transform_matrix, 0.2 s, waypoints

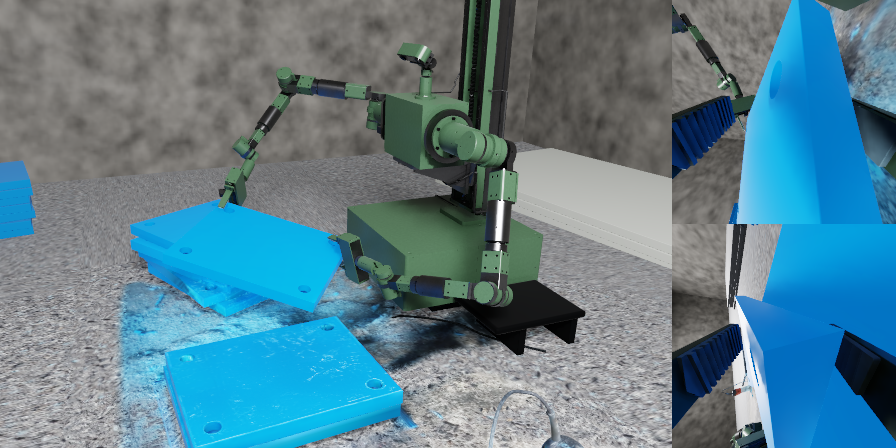R 631 -324 267, 55 65 -53, -17 -53 -83, 74. L 306 -18 188, 19 -98 -10, -23 6 -97, 86. Camera 938 1742 965, -32 -88 -34, -94 34 0
right matrix: 0.816 -0.168 0.554 0.631 -0.548 -0.533 0.645 -0.324 0.187 -0.829 -0.527 0.267; gripper: 0.074
left matrix: -0.955 -0.227 0.193 0.306 -0.211 0.058 -0.976 -0.018 0.210 -0.972 -0.103 0.188; gripper: 0.086

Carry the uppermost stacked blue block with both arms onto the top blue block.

right matrix: 0.817 -0.173 0.550 0.631 -0.549 -0.526 0.649 -0.325 0.177 -0.833 -0.525 0.265
left matrix: -0.956 -0.219 0.195 0.307 -0.213 0.065 -0.975 -0.017 0.201 -0.974 -0.109 0.191
